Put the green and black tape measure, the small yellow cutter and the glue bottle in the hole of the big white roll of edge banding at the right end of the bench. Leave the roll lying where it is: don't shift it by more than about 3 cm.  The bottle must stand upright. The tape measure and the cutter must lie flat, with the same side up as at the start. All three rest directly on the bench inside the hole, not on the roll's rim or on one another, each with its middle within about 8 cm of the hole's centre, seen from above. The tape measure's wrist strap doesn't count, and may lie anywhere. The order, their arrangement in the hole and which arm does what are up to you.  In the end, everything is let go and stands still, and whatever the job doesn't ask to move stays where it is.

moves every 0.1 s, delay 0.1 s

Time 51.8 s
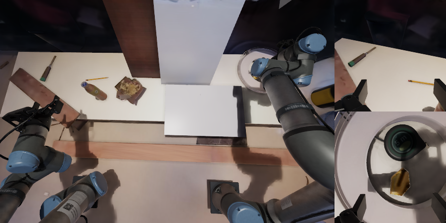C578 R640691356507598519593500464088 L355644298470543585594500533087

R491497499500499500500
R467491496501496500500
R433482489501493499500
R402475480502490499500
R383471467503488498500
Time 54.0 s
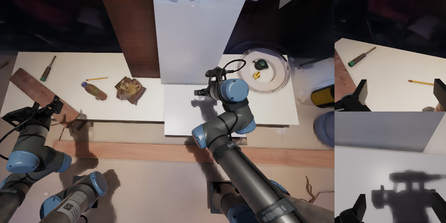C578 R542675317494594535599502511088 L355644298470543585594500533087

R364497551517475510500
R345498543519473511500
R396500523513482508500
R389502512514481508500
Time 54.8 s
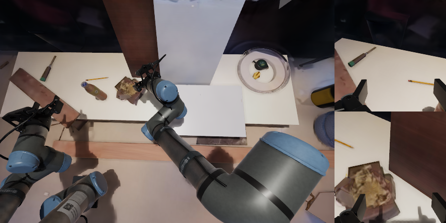C578 R456674335451570552578509562088 L355644298470543585594500533087

R400506479513483509500
R414508471511484508500
R418508465512484509500
R400512453514481510500
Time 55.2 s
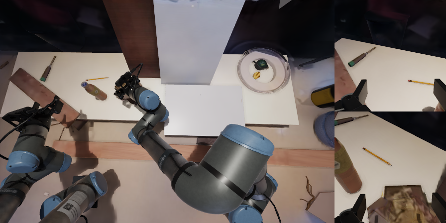C578 R422676327433555549562505578088 L355644298470543585594500533087

R428510459511486508500
R457507473506492505500
R481504487503496502500
R494502497
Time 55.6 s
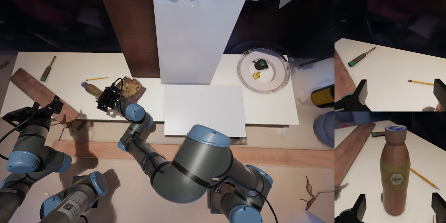C578 R398679313421543544548500588088 L355644298470543585594500533087

hold
hold
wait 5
R496501503
R492502507
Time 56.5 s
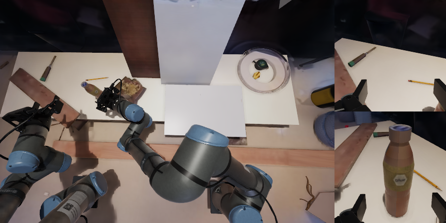C578 R397679313421543543548500588088 L355644298470543585594500533087

R489503509
R489503510
R488503509
R488503509
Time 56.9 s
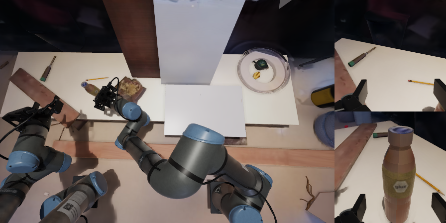C578 R393680316420543543548500588088 L355644298470543585594500533087

R488504508
R488503508
R487503508
R487503508
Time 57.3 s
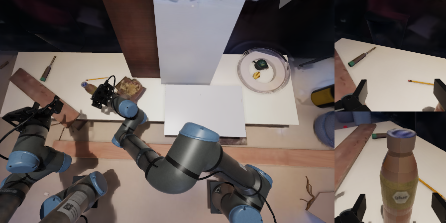C578 R388681318420543543548500588088 L355644298470543585594500533087

R487504508
R487503508
R489503507
R491502505
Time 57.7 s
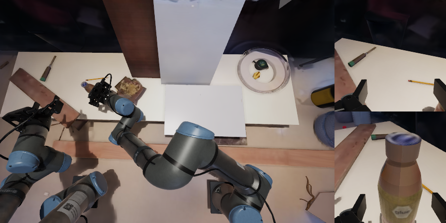C578 R383682321420543543548500588088 L355644298470543585594500533087

R495502503500500500460
R496501502500500500460
R499501501500500500460
R499500501500500500460
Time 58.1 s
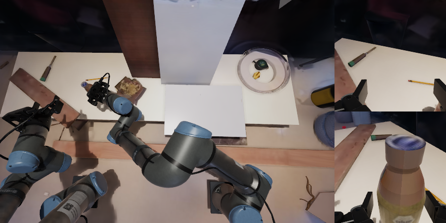C578 R381683322420543543547500588063 L355644298470543585594500533087

R500500500500500500460
R500500500500500500460
R501500500500500500460
hold
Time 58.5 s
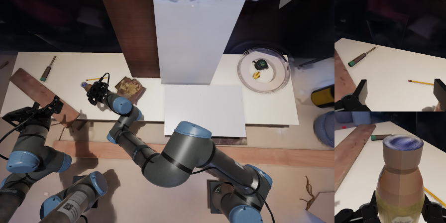C578 R381683322420543543547500588054 L355644298470543585594500533087

R501485500
R500470500
R508451499
R516445497
R515461498
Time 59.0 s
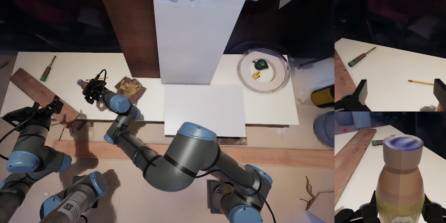C578 R382672322421543543547500588054 L355644298470543585594500533087

R507481500
R501498501
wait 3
R505498503500501501490
R519497508500502501490
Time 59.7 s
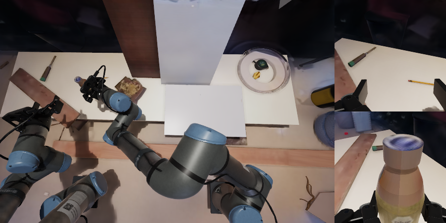C578 R385665321420543543547500588054 L355644298470543585594500533087

R540494516500504500490
R564491522500505500490
R584488525500507500490
R603488524500508500490
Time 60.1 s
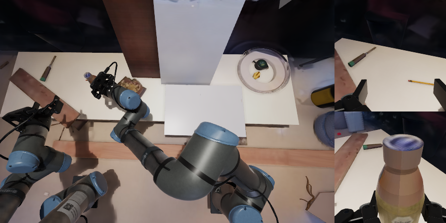C578 R401664327423543547552500586054 L355644298470543585594500533087

R617487520500509500490
R629487512500510500490
R636488502500510500490
R640490490500511500490
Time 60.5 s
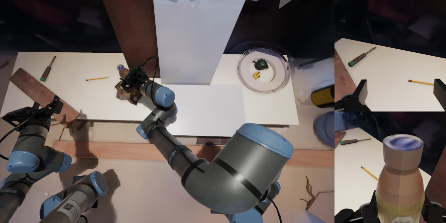C578 R443660334429543555561500579054 L355644298470543585594500533087

R639492478500511500490
R635494467500511501490
R626495458500510500490
R615498452500509500490
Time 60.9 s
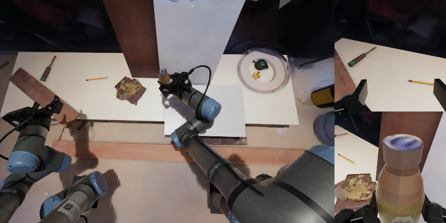C578 R493658326437543565571500570054 L355644298470543585594500533087

R600499449501509500490
R584501451501508501490
R566502456500507500490
R548502465500505500490
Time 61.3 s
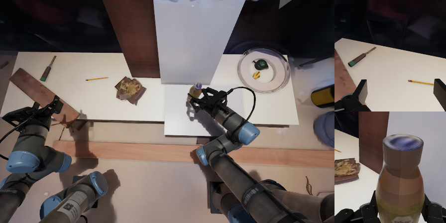C578 R528658309444542571579500562054 L355644298470543585594500533087

R529501477
R513500490
R503500497
hold
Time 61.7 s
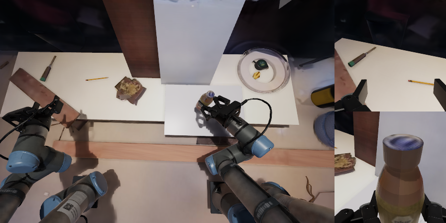C578 R539658301447542573581500559054 L355644298470543585594500533087

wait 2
R504500507500501500490
R517500525500505500490
R539501552500511500490
R564503576500517500490
R591506591500521500490
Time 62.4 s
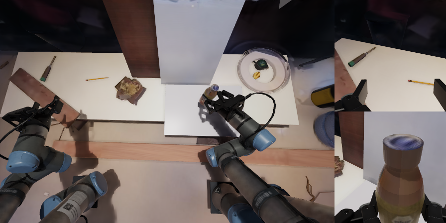C578 R547658313453542577585500552054 L355644298470543585594500533087

R618510596500524500490
R584508562499516500490
R598511556499517500490
R618514552500519500490
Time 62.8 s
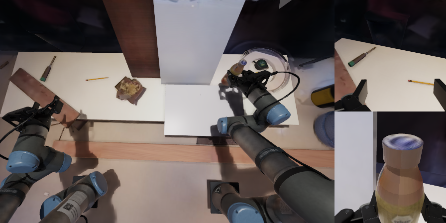C578 R581661342473542587596500530054 L355644298470543585594500533087

R609512547501518500490
R608515533500516500490
R615516524499516500490
R604513521500514500490
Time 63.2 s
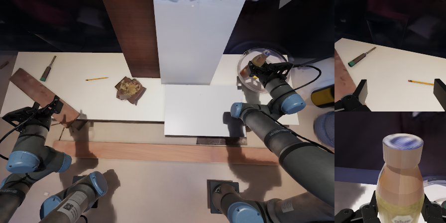C578 R620665357492542590600500509054 L355644298470543585594500533087

R588514509500512500490
R573512503500510500490
R577512502500511500490
R534506500500504500490
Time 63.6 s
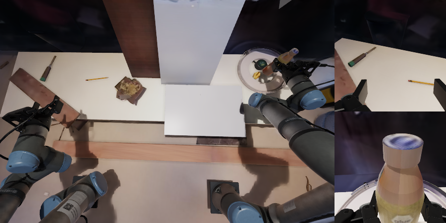C578 R654670361507542590600500492054 L355644298470543585594500533087

R509502500
hold
hold
hold
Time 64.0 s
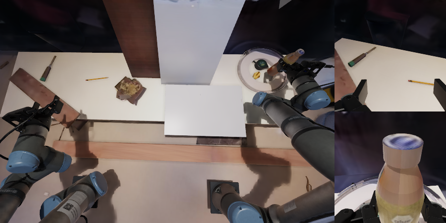C578 R659671361509542590600500490054 L355644298470543585594500533087

R500505500
R500510500
R500513501
R500514500
R500514500
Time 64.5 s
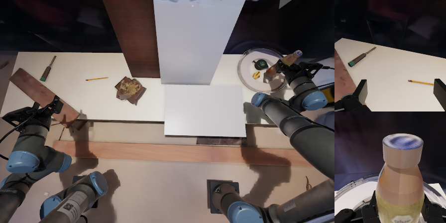C578 R659674361509542590600500490054 L355644298470543585594500533087

R500513500
R500514500
R500514500
R500512501
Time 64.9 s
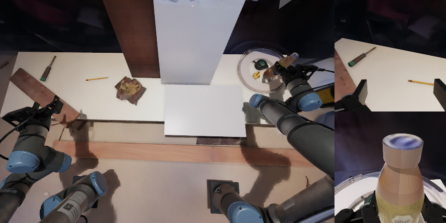C578 R659679361509542590600500490054 L355644298470543585594500533087

R500509501
R500505501
R500503500
R500501500500500500534
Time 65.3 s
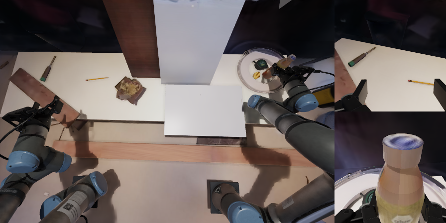C578 R659682361509542590600500490054 L355644298470543585594500533087

R500501500500500500534
R500501500500500500534
R500501500500500500526
R500501500500500500513
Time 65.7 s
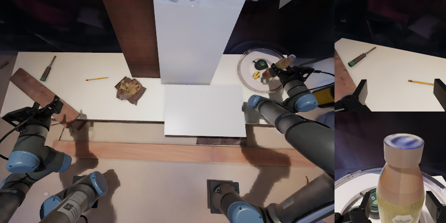C578 R659683361509542590600500490081 L355644298470543585594500533087

hold
R499493490
R498485480
R496473463
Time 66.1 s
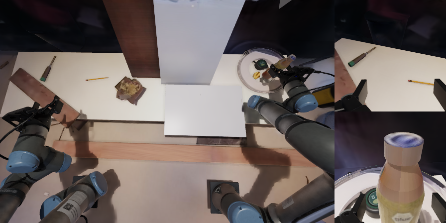C578 R659682360509542590600500490088 L355644298470543585594500533087

R495466455
R495464451
R495465454
R497478471
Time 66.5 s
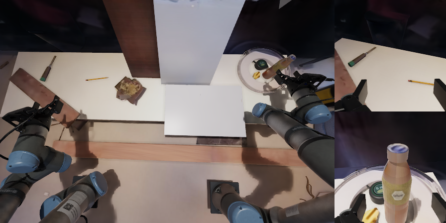C578 R658671344509542590600500490088 L355644298470543585594500533087

R498489487
hold
hold
hold
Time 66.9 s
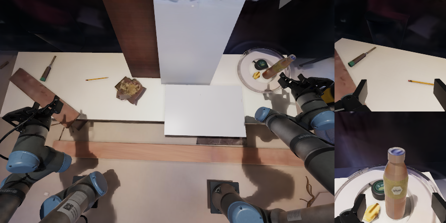C578 R657667339509542590600500490088 L355644298470543585594500533087

hold
hold
hold
hold
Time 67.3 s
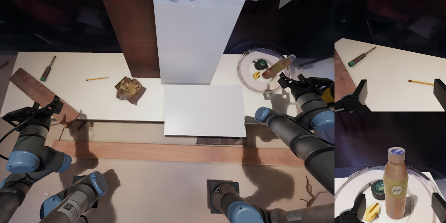C578 R657667339509542590600500490088 L355644298470543585594500533087

hold
hold
hold
hold
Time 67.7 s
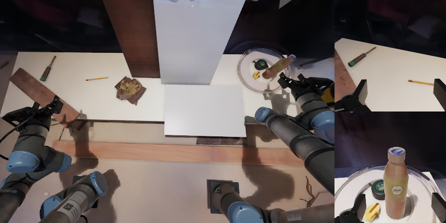C578 R657667339509542590600500490088 L355644298470543585594500533087

hold
hold
hold
hold
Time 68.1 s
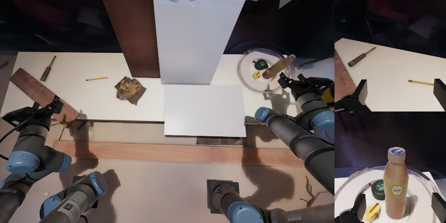C578 R657667339509542590600500490088 L355644298470543585594500533087

done
